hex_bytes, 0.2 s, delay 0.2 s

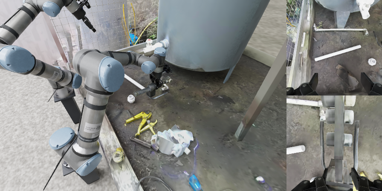R 90 762 857, -5 100 8, 54 9 -84, 52. L -366 424 1108, 44 86 25, 45 2 -89, 88. Camera 958, 0 71 70, 100 0 0

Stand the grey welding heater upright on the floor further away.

844874951800800800DDC800800800800800800000
